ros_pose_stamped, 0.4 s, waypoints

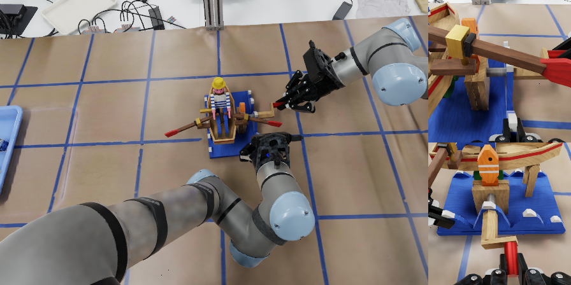R 624 -187 71, -5 69 -72, 100 6 0, 15. L 524 -115 44, 79 5 -62, 7 -100 0, 10. Camera 226 -16 698, 41 4 -91, -2 -100 -5
right_pose: {position: {x: 0.6241, y: -0.1867, z: 0.0709}, orientation: {x: -0.634, y: -0.677, z: -0.255, w: 0.273}}
right_gripper: {position: 0.0151}
left_pose: {position: {x: 0.5238, y: -0.1147, z: 0.0444}, orientation: {x: -0.898, y: -0.032, z: -0.438, w: 0.014}}
left_gripper: {position: 0.0096}

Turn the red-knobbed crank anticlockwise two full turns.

right_pose: {position: {x: 0.6035, y: -0.1882, z: 0.0904}, orientation: {x: -0.634, y: -0.677, z: -0.255, w: 0.273}}
right_gripper: {position: 0.0002}
left_pose: {position: {x: 0.5238, y: -0.1147, z: 0.0444}, orientation: {x: -0.899, y: -0.032, z: -0.437, w: 0.014}}
left_gripper: {position: 0.0000}
